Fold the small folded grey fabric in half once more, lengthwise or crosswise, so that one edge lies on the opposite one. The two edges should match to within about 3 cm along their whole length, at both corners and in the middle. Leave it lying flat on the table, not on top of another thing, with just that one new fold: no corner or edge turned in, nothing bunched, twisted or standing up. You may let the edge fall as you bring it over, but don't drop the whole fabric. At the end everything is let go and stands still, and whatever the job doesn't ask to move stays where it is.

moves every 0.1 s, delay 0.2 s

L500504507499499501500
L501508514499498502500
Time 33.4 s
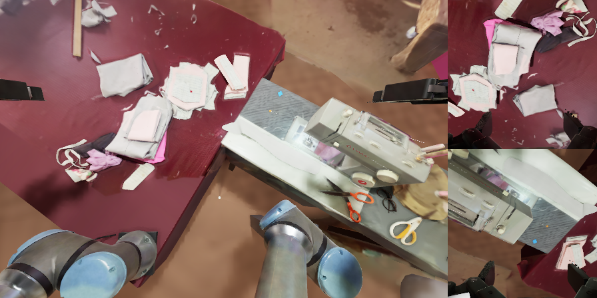C574 R588574299499588547400498501088 L406571296498587549400499497087

L502517531497496504491
L503523542496495505491
L503532556494493507484
L503534560495492508492
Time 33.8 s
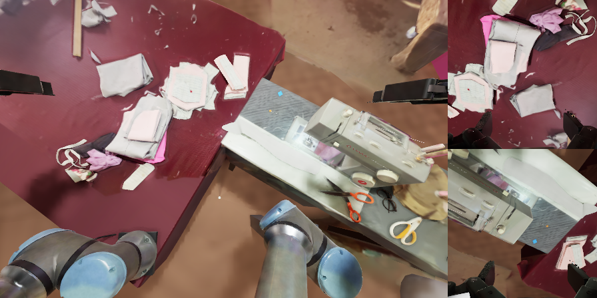C574 R588574299499588547400498501088 L406576305492588546400495493078

L503537564494492509485
L503537563494492508492
L503538563494492508484
L504539562494492508492
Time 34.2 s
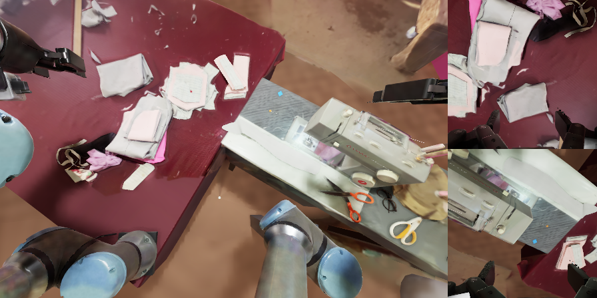C574 R588574299499588547400498501088 L407589327479590538403484484063

L503540562494492509484
L503540561494492508492
L502542560494491508484
L502543560494491508492
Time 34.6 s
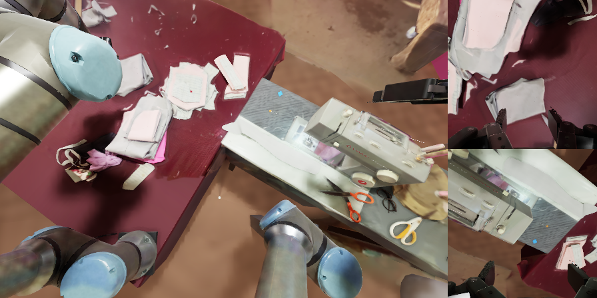C574 R588574299499588547400498501088 L408603350466589529407472476047

L501544558494491509484
L501545558494492509492
L500546556494492509488
L500548556494492508500
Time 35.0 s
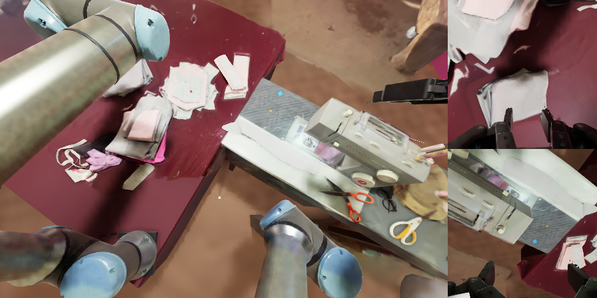C574 R588574299499588547400498501088 L410619371454587518414460468030

L499549554494492508500
L499551553494492508500
L498549548494492508500
L498548543494492508500
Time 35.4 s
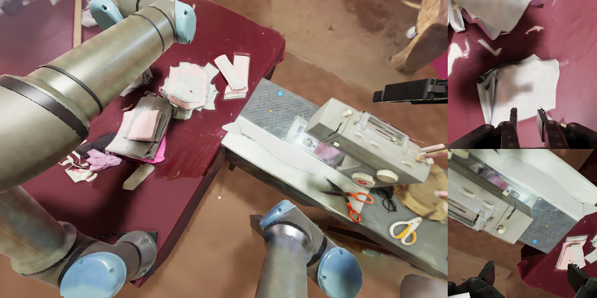C574 R588574299499588547400498501088 L410639394442582505423448463027

L497542534495494506500
L497538529496495505500
L497527519498496504500
L499519513498497503500
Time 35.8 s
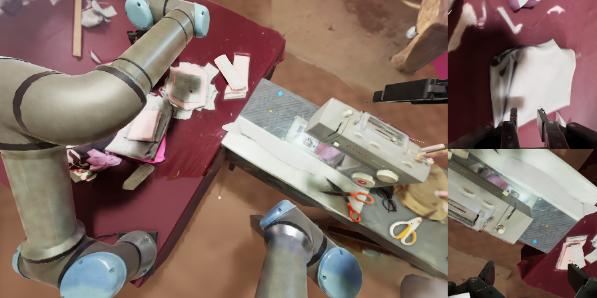C574 R588574299499588547400498501088 L409652405437577496430441461027

L499509505
L500505502
L499502500
hold
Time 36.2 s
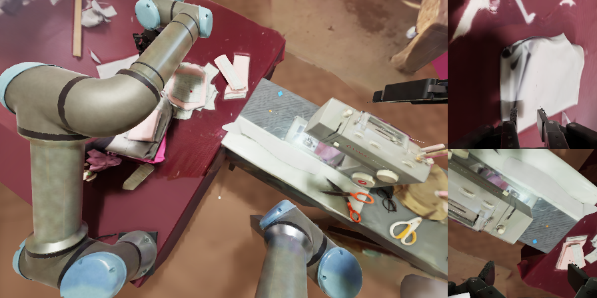C574 R588574299499588547400498501088 L409656408435576494432438460027

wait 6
L499508504
L497517508
L494524511
L493525510
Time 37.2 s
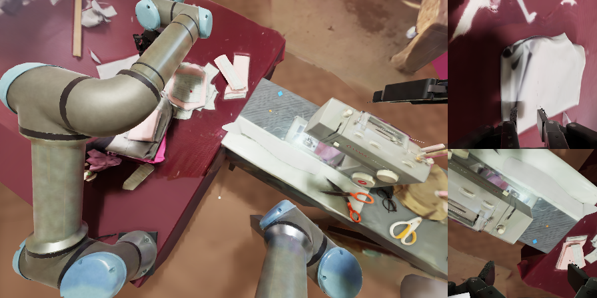C574 R588574299499588547400498501088 L409659410435576493432438460027

L491522507501501500500
L490520504
L489515500
L490509498
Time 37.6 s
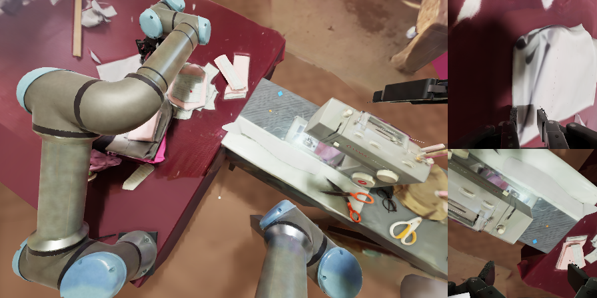C574 R588574299499588547400498501088 L405668412435576494432439460027

L492507496
L494502498
L500500500
L500500500
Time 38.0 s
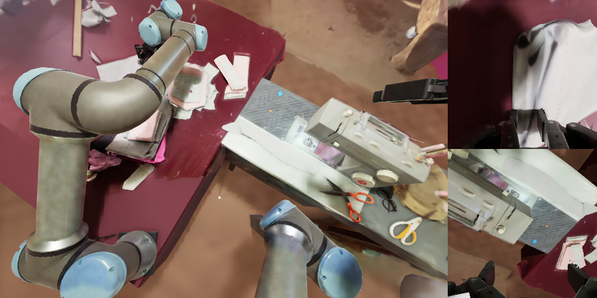C574 R588574299499588547400498501088 L403671412435576494432438461027

L505496503
L505498503
L505497502
hold
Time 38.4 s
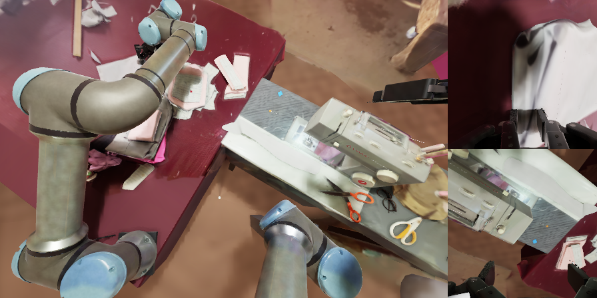C574 R588574299499588547400498501088 L404670412435576494432439460027

hold
hold
hold
hold
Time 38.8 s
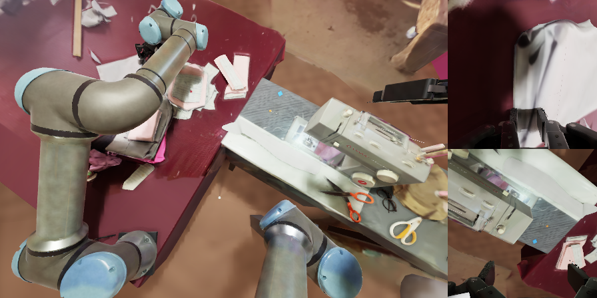C574 R588574299499588547400498501088 L404671412435576494432439460027

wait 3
L499497500
L498496500
L498497500499500500473
L498499500499500500473
L498500500499500500473
L498503499500500500488
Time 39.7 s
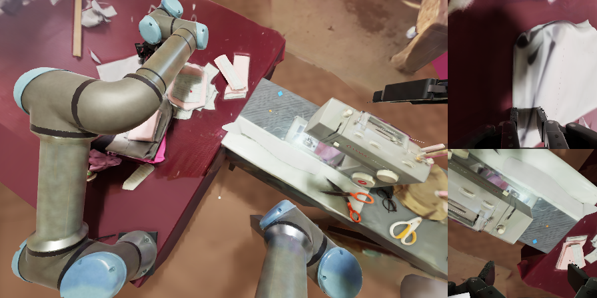C574 R588574299499588547400498501088 L404669412435576494432439461011

L499503499
L499502499
hold
hold
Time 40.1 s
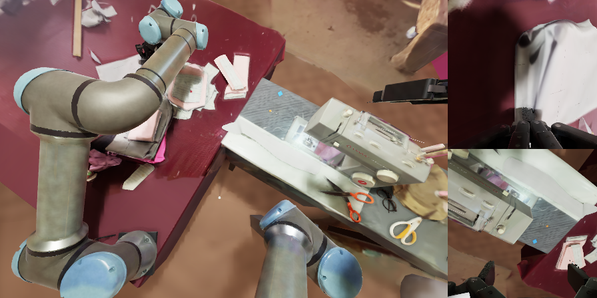C574 R588574299499588547400498501088 L404670412435576494432438461000

hold
hold
hold
hold
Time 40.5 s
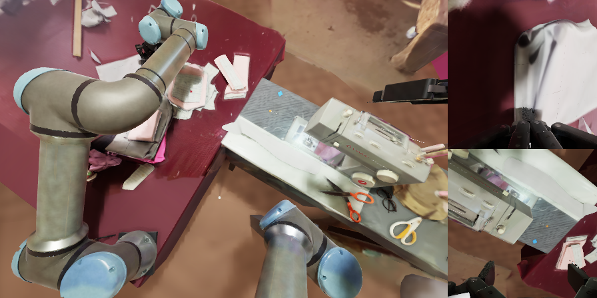C574 R588574299499588547400498501088 L404670412435576494432438461000

hold
hold
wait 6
L503496502499500500527
L506491504499500500527
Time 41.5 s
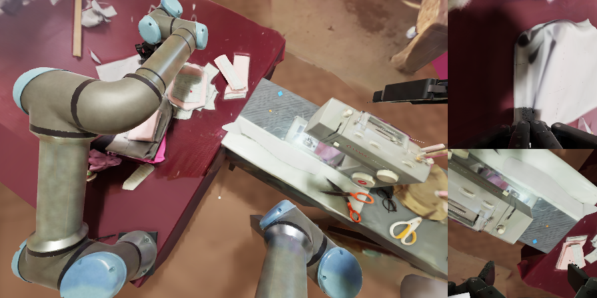C574 R588574299499588547400498501088 L404670412435576494432439461000

L509489506499500500526
L510494505499500500514
L506498504
L503502501
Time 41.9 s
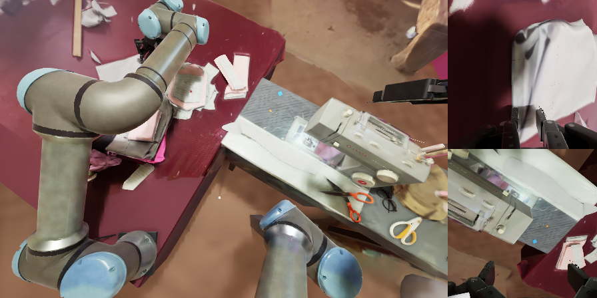C574 R588574299499588547400498501088 L406665414435576494432438461027

L501504500
L501504499
L501503500
L501504499
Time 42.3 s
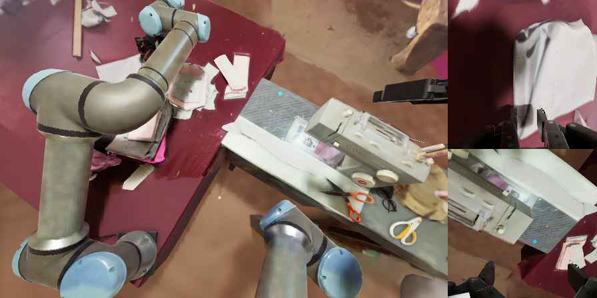C574 R588574299499588547400498501088 L406665414435576494432438461027

L501502500
L501502500
hold
hold
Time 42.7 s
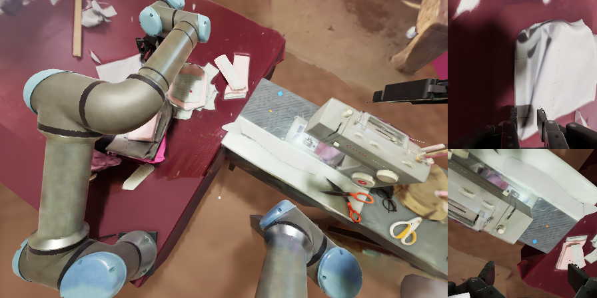C574 R588574299499588547400498501088 L407666414435576493432438461027

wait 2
L500503499
L499505499
L498507498
L498506499
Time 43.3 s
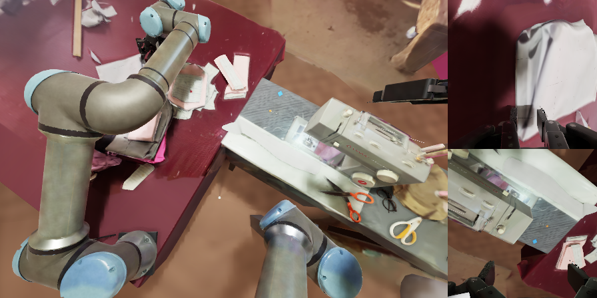C574 R588574299499588547400498501088 L407667414435576493432438461027

L498504499
L497501499
L496502498
L495503498
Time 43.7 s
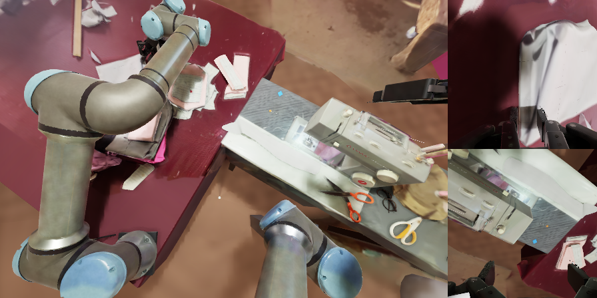C574 R588574299499588547400498501088 L406669413435576493432438461027

L495499499
L495499499
L496498499
L496498499
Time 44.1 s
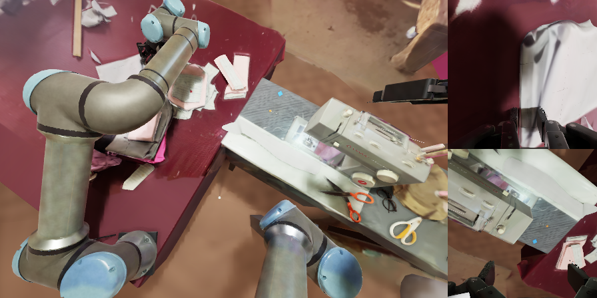C574 R588574299499588547400498501088 L405671413435576493432438462027

L496497499
L496497499
L496497499
L496497499
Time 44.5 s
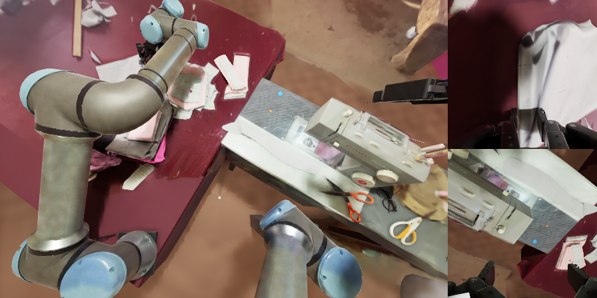C574 R588574299499588547400498501088 L405671412435576493432438462027

L496497499
L496497500
L496497500
L496497500
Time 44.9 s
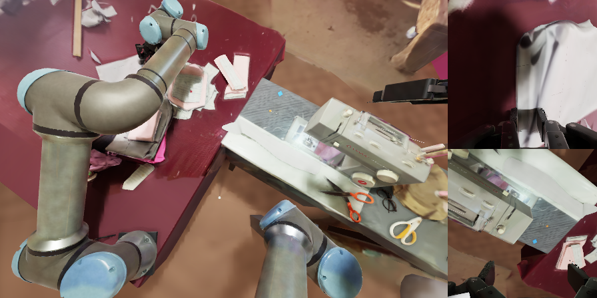C574 R588574299499588547400498501088 L404671412435576493432438462027

L496497499
L496497499
L496496499
L497496500
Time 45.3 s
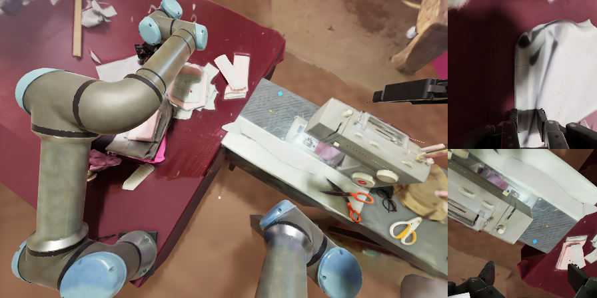C574 R588574299499588547400498501088 L403671411435576493432438462027

L497496500
L498497500
L498497500
L499498500
hold
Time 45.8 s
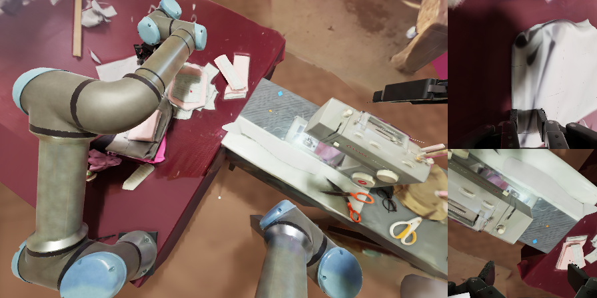C574 R588574299499588547400498501088 L402671411435576493432438461027

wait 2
L500498500
L499497500
L499497500
hold
L501499500501500500473
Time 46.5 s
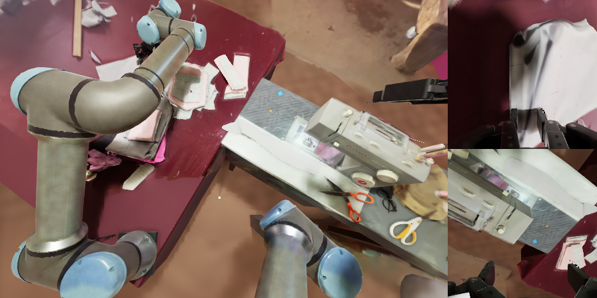C574 R588574299499588547400498501088 L402670411435576493432438461027

L501500500501500500473
L501500500500500500474
L501501500500500500489
L501502500500500500491
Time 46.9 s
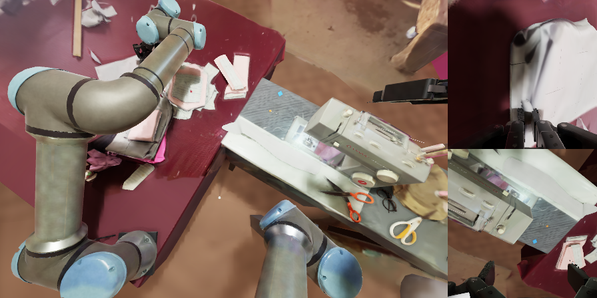C574 R588574299499588547400498501088 L402669411435576494432438461009

L500504499500500500491
L500500501500500500491
L500500500
hold
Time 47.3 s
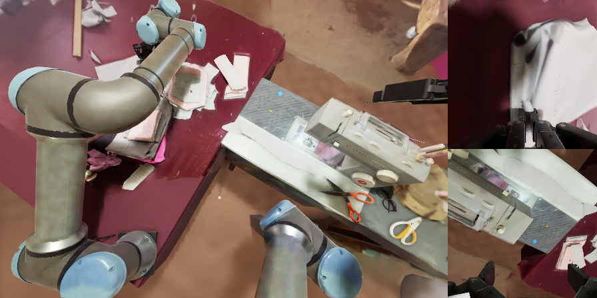C574 R588574299499588547400498501088 L402670411435576494432438461009

hold
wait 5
L500495500501500498491
L500490500503500495491
L498478499507500489491
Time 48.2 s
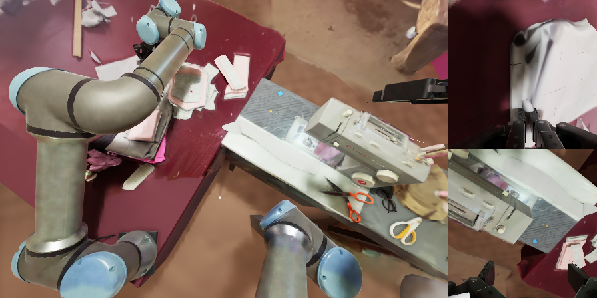C574 R588574299499588547400498501088 L402670411435576494432439461009

L494468498510500484491
L490462496511500481491
L488462494512500481491
L485464492512499481491
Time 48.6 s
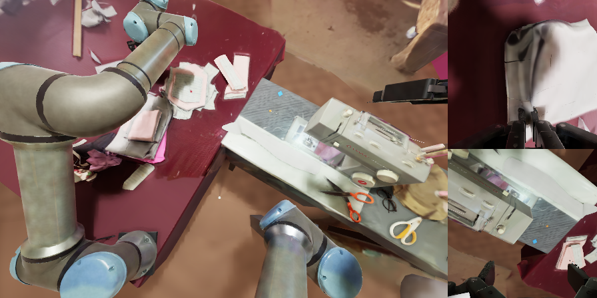C574 R588574299499588547400498501088 L401661410450586502422456456009

L482466490512499481491
L478468488511500481491
L475470487512500481491
L472474485512500481491
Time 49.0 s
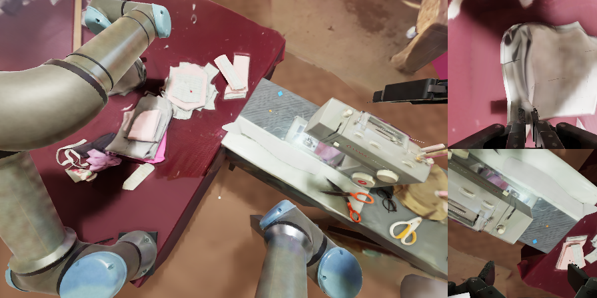C574 R588574299499588547400498501088 L395650407472595515415482451009

L470477484512500480491
L468483481512500481491
L467486481512500481491
L466492480512499481491
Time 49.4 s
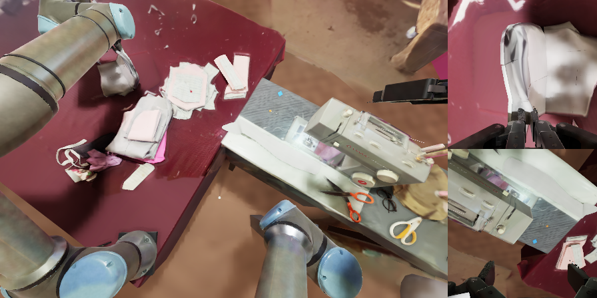C574 R588574299499588547400498501088 L385642401496596528414511450009

L466495481512500480491
L466502480512500481491
L466505481512500481491
L468512481512500481491
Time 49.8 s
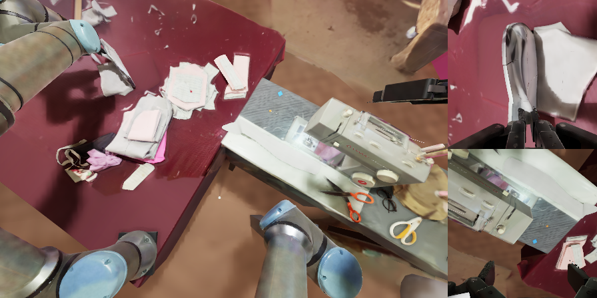C574 R588574299499588547400498501088 L371641393522587544422542455009

L469517482511500481491
L472522483511500481491
L473523485511499482491
L478522487509500485491
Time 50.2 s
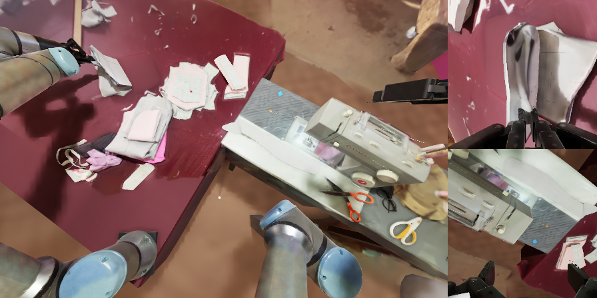C574 R588574299499588547400498501088 L362646388539575554433563461009

L481520488506500489491
L487515492503500494491
L490511495
L495505499
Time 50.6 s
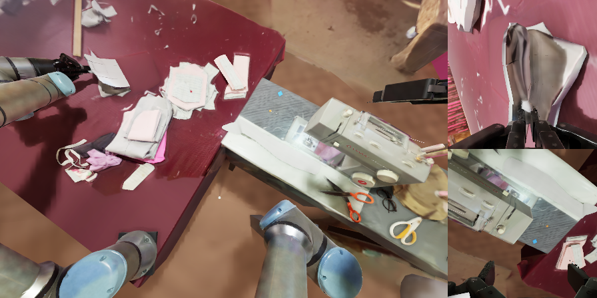C574 R588574299499588547400498501088 L355654384550563560444576467009

L497503499
hold
hold
hold
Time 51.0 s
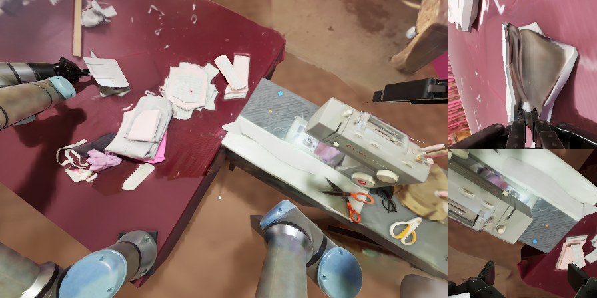C574 R588574299499588547400498501088 L354655383550562560444576467009

L498500499500500500514
L497501499500500500509
L494500497500500500514
L491499495500500500505
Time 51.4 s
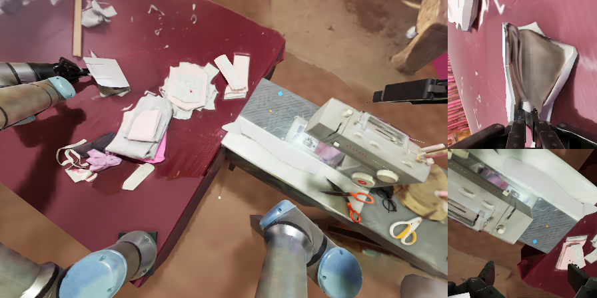C574 R588574299499588547400498501088 L354655383550562560444576467017

L485495491500500500517
L480491489500500500513
L476481487500500500535
L475474486501500501524
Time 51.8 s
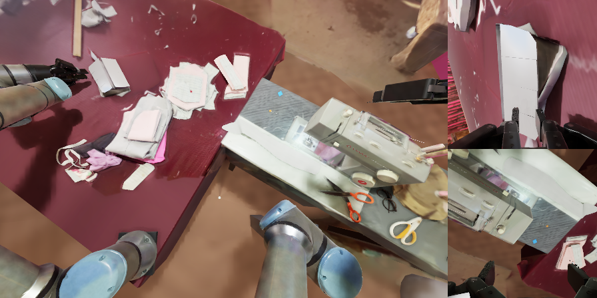C574 R588574299499588547400498501088 L349655380550562560445576467034

L479467488501500501540
L483465490501500501539
L489469494500500500528
L492476496500500500517
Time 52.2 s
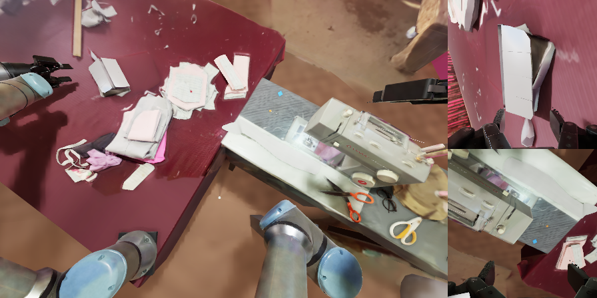C574 R588574299499588547400498501088 L341646376550562560444576467070

L497486499500500500505
L499492500
L500496500
L500497500
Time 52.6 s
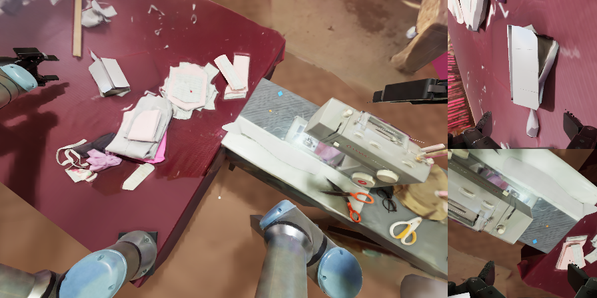C574 R588574299499588547400498501088 L339640375550563560444576467087

L500497500
L500498500
hold
hold
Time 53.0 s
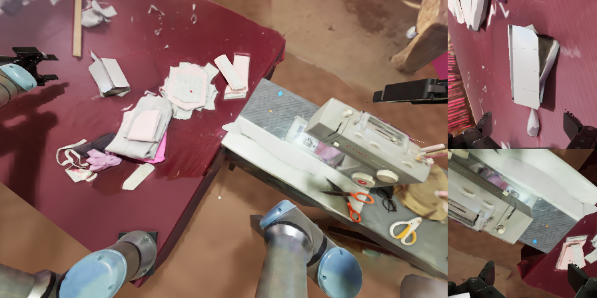C574 R588574299499588547400498501088 L339640375550562560444576467087

hold
hold
hold
hold
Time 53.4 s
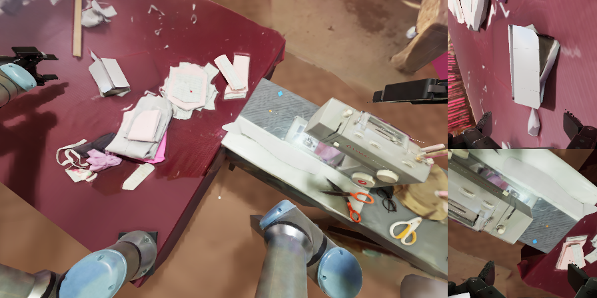C574 R588574299499588547400498501088 L339639375550562560444576467087

hold
hold
hold
hold
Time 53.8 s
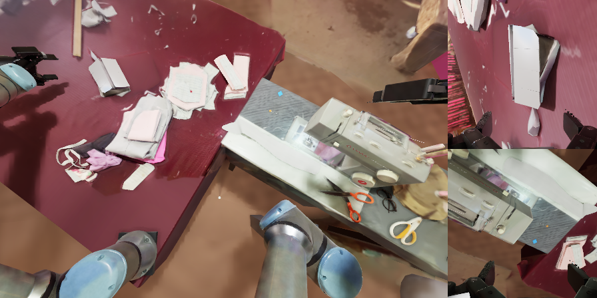C574 R588574299499588547400498501088 L339639375550562560444576467087

hold
hold
hold
hold
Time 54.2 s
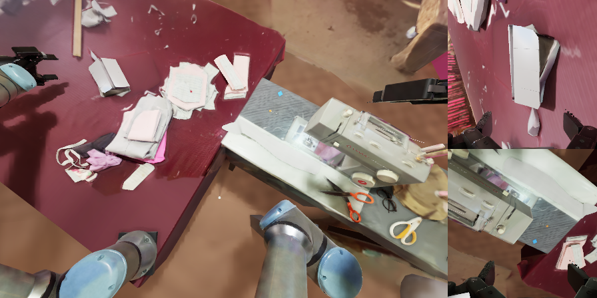C574 R588574299499588547400498501088 L339639375550562560444576467087

done
